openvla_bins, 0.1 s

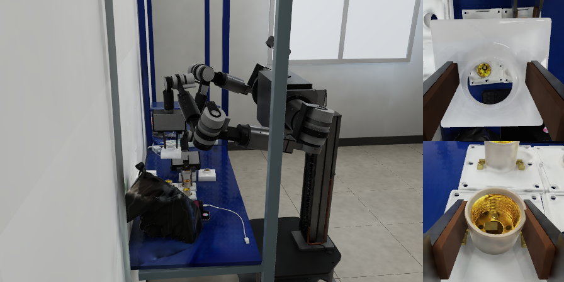R -115 193 1855, 10 78 -62, -99 4 -12, 33. L -178 19 1732, 0 86 50, 100 -1 3, 45. Camera 847, 0 -94 -34

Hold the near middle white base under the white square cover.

128 128 128 128 128 128 0 128 128 128 128 128 128 0
